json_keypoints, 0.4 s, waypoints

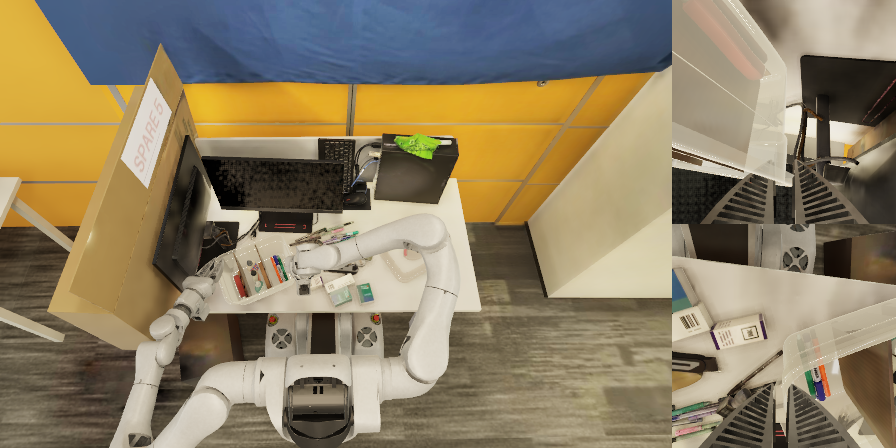R 429 86 160, 33 17 -93, -11 98 14, 11. L 461 368 162, 87 -23 -43, 16 97 -20, 17. Camera -130 -25 1473, 49 -2 -87, -3 -100 1
{"right": {"points": [389.8, 65.1, 272.0, 430.6, 70.0, 158.2, 427.3, 101.0, 162.7]}, "left": {"points": [357.0, 395.8, 213.9, 464.4, 385.5, 158.2, 458.5, 349.9, 165.6]}}

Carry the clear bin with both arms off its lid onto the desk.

{"right": {"points": [388.5, 66.7, 242.5, 428.9, 75.7, 129.2, 426.1, 100.5, 133.0]}, "left": {"points": [359.3, 397.3, 190.2, 466.9, 384.2, 136.3, 461.9, 354.4, 142.4]}}
